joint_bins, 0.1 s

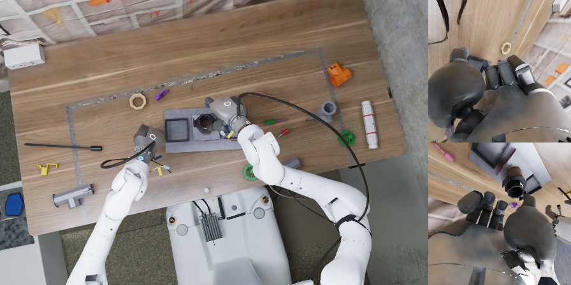R joints -21 -37 -48 -123 -48 -46 57, 569 -30 194, 3 24 -97, -98 18 1, 61, tips -58 -124 241, -56 -199 240, -11 -127 172, 11 -127 167, 23 -134 139. L joints 39 49 26 -118 61 -11 -51, 535 196 121, 17 42 -89, 94 -34 2, 39, tips -74 141 220, -75 193 222, -32 148 127, -13 151 125, 2 166 111. Camera 290 20 1384, 16 -3 -99, -21 -98 0

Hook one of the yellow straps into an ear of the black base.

128 127 129 128 129 128 128 170 128 128 128 128 128 128 128 128 128 128 128 128 128 128 128 134 132 127 124 134 129 131 108 128 128 128 128 128 128 128 128 128 128 128 128 128 128 128
